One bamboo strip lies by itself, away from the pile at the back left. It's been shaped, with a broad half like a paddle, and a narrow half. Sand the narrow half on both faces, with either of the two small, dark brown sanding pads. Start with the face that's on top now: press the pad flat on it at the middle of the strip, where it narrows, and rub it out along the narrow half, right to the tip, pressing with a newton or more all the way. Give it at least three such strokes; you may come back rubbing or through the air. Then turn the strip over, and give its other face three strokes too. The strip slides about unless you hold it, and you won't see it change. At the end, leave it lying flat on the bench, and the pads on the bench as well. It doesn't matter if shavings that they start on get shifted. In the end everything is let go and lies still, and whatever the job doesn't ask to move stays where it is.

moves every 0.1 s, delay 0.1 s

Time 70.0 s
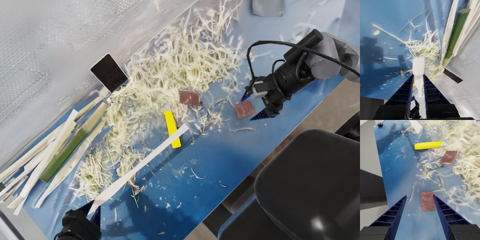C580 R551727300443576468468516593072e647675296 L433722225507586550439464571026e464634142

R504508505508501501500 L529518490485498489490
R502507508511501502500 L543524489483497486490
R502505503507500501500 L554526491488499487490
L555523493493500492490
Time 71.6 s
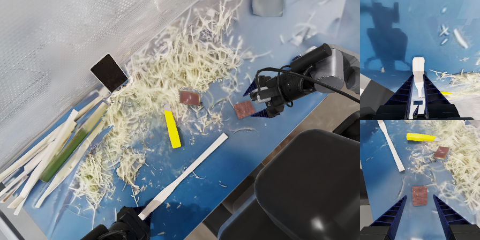C580 R553731304441579481469500595072e651675288 L469743217527593526432499573026e460638146

hold
R500507500 L500500499500500500514
R500514500500499500500 L500500500500500500513
R501521499 L500500500500500500511
R501524500
R501519499
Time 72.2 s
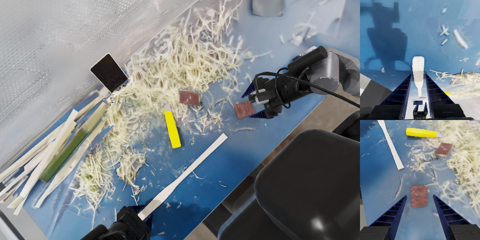C580 R553737304441579481468499595072e650677287 L469743217527593526432499573037e460638146

R501513499
R500507500
R500505500
R500503501 L500501500
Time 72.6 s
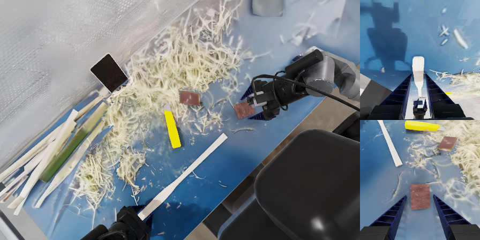C580 R553741303442579481468500595072e650679285 L469743217527593526432499573037e460638146

R500503501
R500503501 L500501499
R500503501e503494503 L500501499
R500502501e503494503
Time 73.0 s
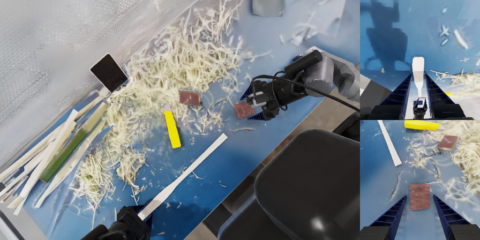C580 R553742303441579481468499595072e649679285 L469743217527593526432499573037e461638146

R501502500
hold
hold
hold
R501501500500500500460 L500501500499500500462
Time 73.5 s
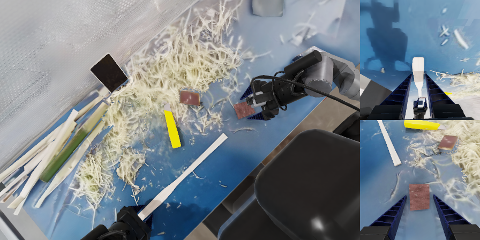C580 R553743304442579481468499595072e650678286 L469743217527593526432499573037e460638146

R501501500500500500460 L500501500499500500462
R501501500500500500460 L499501501500500500475
R501501500500500500460 L500499500500500500475
R501501500500500500460 L500499500500500500475
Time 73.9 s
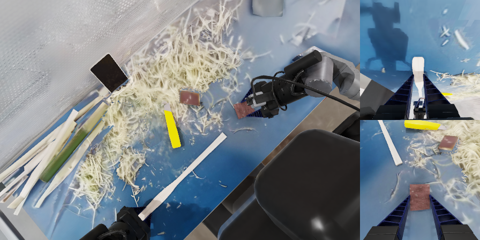C580 R553743303441579481467499595051e650678286 L469743216527593525432500573026e460639146

R500500500500500500460 L500500500
hold
hold
hold
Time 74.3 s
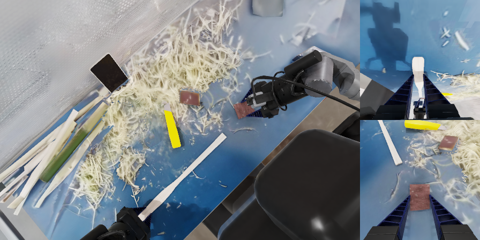C580 R553743303441579481467499594051e650678287 L469743216527593525432500573026e460638146

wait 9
R499493501
R499485503
R489472502501495500490
R479464501501490500490
R464469486501487501490
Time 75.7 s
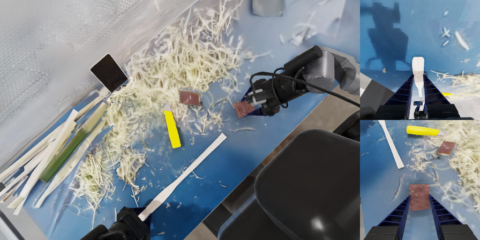C580 R550735303443579478464500593051e647677292 L469743216527593525432500573026e460638146

R457479472501487501490
R455489458500487501490
R456495455500489501490
R458500451500490501490
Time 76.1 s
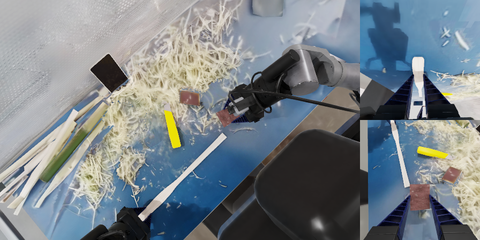C580 R534728292447579469450500587051e632682305 L469743216527593525432500573026e460638146

R460502450500490501490
R462505449500491500490
R462507450500493500490
R464510450500493500490
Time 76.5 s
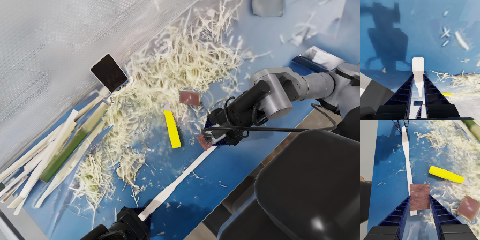C580 R517730273450579464441499580051e610693307 L469743216527593525432500573026e460638146

R465512450500493500490
R466514451500494499490
R467516451500495499490
R473516458500496499490e465509476
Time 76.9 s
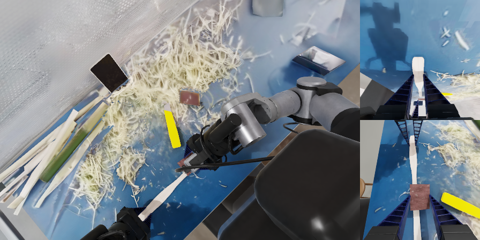C580 R502735253453579460434499575051e590700300 L469743216527593525432500573026e460638146

R478516465
R485513478
R492510486
R496507494e494496506
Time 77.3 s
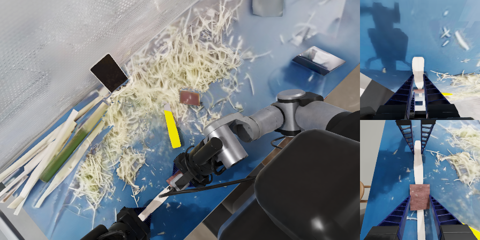C580 R494740240454579459432499574051e580702292 L469743216527593525432500573026e460638146

R498505496e495494510
R499504499 L500501500
R499504499
R500505499
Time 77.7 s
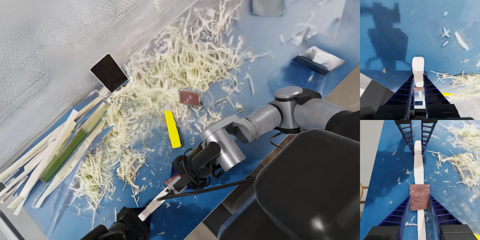C580 R492741239454579459432499574051e578701294 L469743216527593525432500573026e460638146

R500506499
R501505499e498496507
R502505500e498496507
R503505501
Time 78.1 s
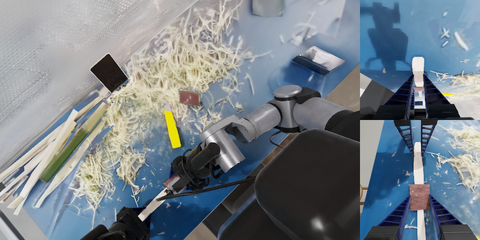C580 R491742238453578458432499574051e578701295 L469743216527593525432500573026e460638146

R503505500
R503505500
R503504501
R503504501
R503504500
R505504502
R506504504
R509504506
R511505508
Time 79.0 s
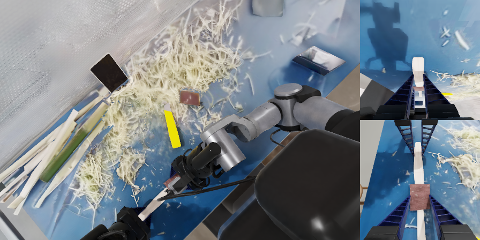C580 R492742238453578458432499573051e578700296 L469743216527593525432500573026e460638146

R512505511e510496512
R513505512e511495513
R513505512
R513505511
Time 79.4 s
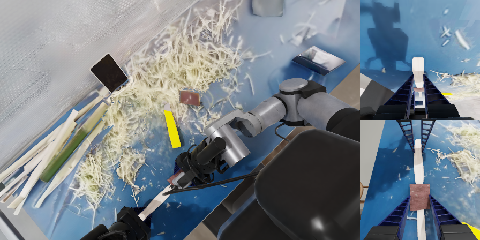C580 R495742241453578458432499573051e582699299 L469743216527593525432500573026e460638146

R513505511
R513504512
R513504512
R513505512
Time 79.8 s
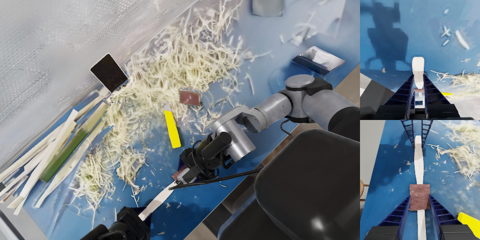C580 R499742245453578458432499573051e586698302 L469743216527593525432500573026e460638146

R513505512
R513505512
R513504512
R513504512
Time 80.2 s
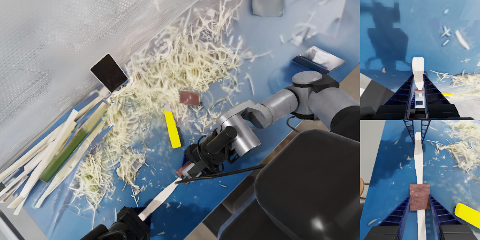C580 R503742248453578458432499573051e591697304 L469743216527593525432500573026e460638146

R513504512
R513505512
R512504512
R513504512
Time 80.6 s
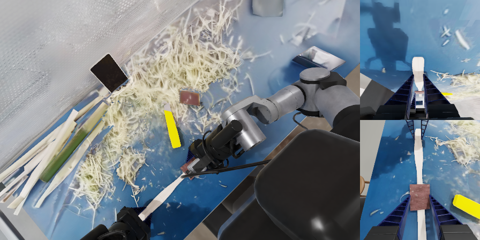C580 R506742252453578458432499573051e595696306 L469743216527593525432500573026e460638146

R513504512
R513504512
R512504512
R512504512501499499490
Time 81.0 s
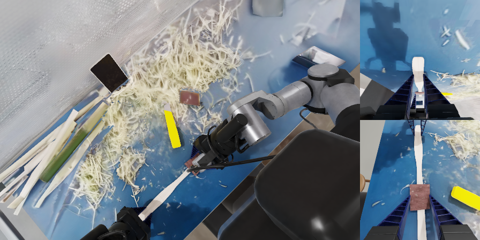C580 R510742255453578458432499573051e600694308 L469743216527593525432500573026e460638146

R512504512
R513504512e514498500
R513504511e514498500
R513504511
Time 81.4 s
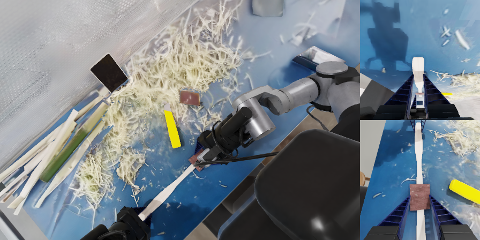C580 R513742259453578457431498572051e605692310 L469743216527593525432500573026e460638146

R513504512
R513504512
R513504512
R513504512
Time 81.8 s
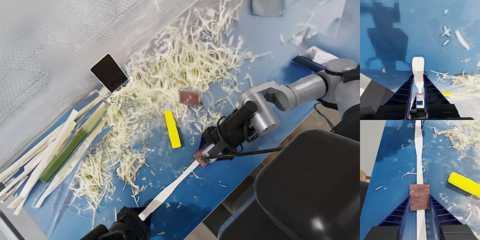C580 R517742262454578457431498572051e610690311 L469743216527593525432500573026e460638146

R512504512
R512504512
R513504512
R513504512
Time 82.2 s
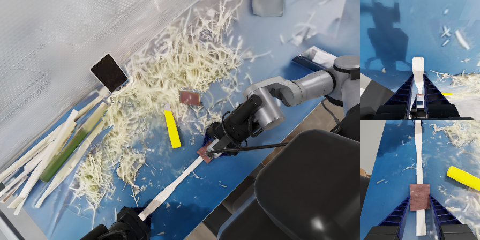C580 R521742266454578457431499572051e614687312 L469743216527593525432500573026e460638146

R513504512
R513504512
R513504512
R513504512
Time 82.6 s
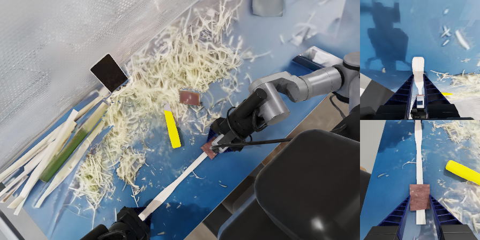C580 R524742269453578457431498572051e619684313 L469743216527593525432500573026e460638146

R513504512
R513504512
R513504512
R513504512
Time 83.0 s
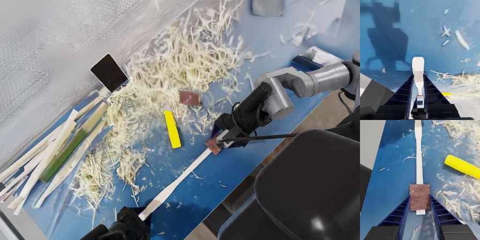C580 R528742273454578457431498572051e623680314 L469743216527593525432500573026e460638146

R513504512
R513504512
R511504511
R510504510
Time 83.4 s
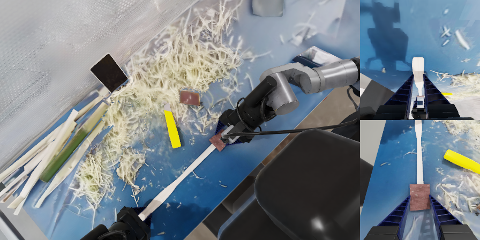C580 R532742276454578457431498572051e627677314 L469743216527593525432500573026e460638146

R508504507
R505504505
R504504504
R504504504
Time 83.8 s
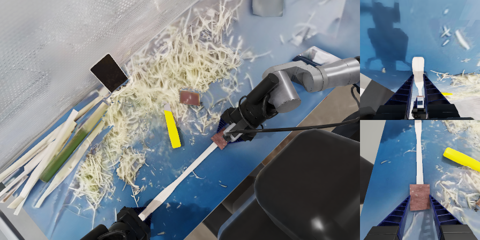C580 R533742277454578457431498572051e628675314 L469743216527593525432500573026e460638146

R504504504
R504504504
R504504504
R504504504
R504500504
R504496504
R497493497
R487490488
R471491471
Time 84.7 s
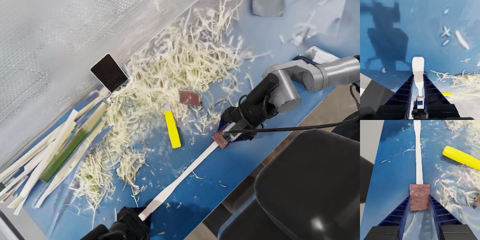C580 R532740277455579459432499573051e626676315 L469743216527593525432500573026e460638146

R460495461
R451496450
R448499448
R449501448
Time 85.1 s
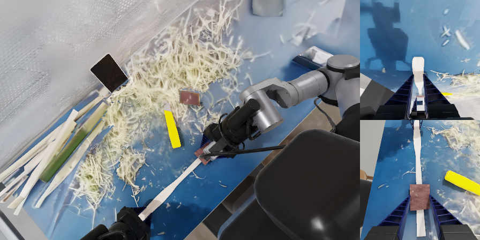C580 R515739261454579459432499573051e606689311 L469743216527593525432500573026e460638146

R451503451
R460505460e449516469
R468506468e461509473
R481507482
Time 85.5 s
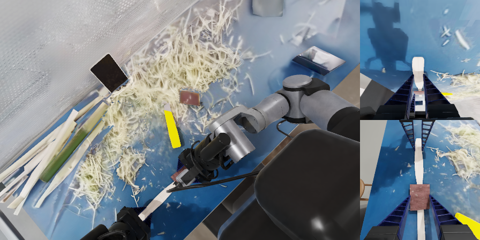C580 R496739242454578458431499573051e583698301 L469743216527593525432500573026e460638146

R490506491
R497506498
R499504499
R500504500
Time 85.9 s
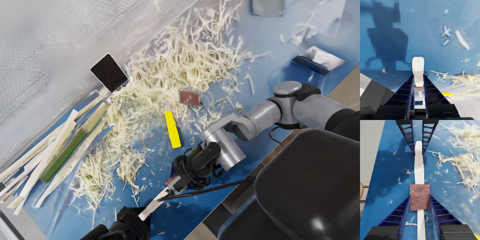C580 R492741239454579458431499573051e577699297 L469743216527593525432500573026e460638146

R501506501e499496506
R501505501e499496507
R502505502
R502505501
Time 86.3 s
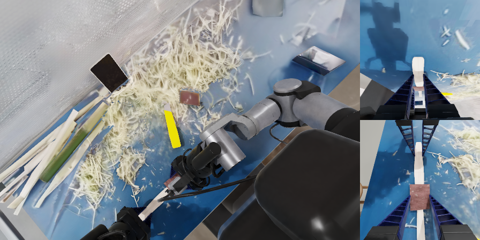C580 R492742238454578458431499573051e577698299 L469743216527593525432500573026e460638146

R502505501
R502504502
R502504502
R502504501
R502504501
R504504503
R506504505
R508504507
R510505509
R512505511
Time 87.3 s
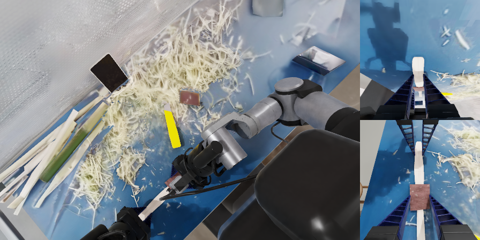C580 R493741239453578457431498572051e579698300 L469743216527593525432500573026e460638146

R513505512
R513504512
R513504512
R512505512
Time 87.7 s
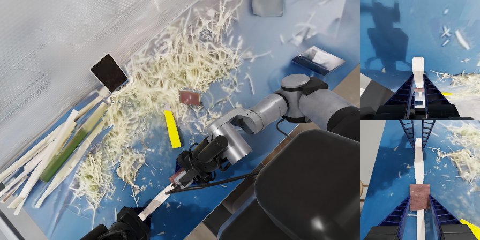C580 R497742243453578457431499572051e583697302 L469743216527593525432500573026e460638146

R512504511
R513504512
R513505512
R512505512
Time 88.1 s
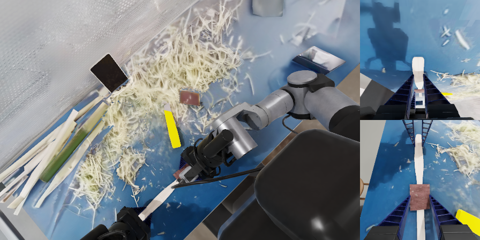C580 R500742246453578457431499572051e587696304 L469743216527593525432500573026e460638146

R512504512
R513504512
R513504512
R513505511
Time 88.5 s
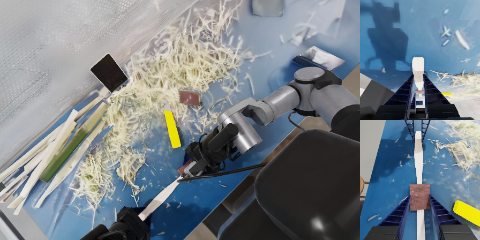C580 R504742250454578457431499572051e592695307 L469743216527593525432500573026e460638146

R512505511
R513504512
R513504512
R513504512
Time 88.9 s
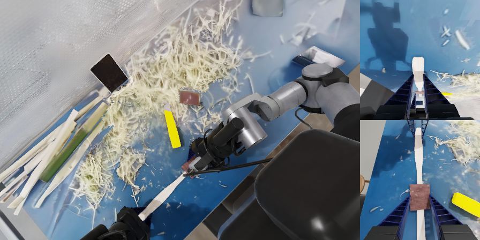C580 R507742253454578457431499572051e596694309 L469743216527593525432500573026e460638146

R512504512
R512504512
R512504511
R513504511
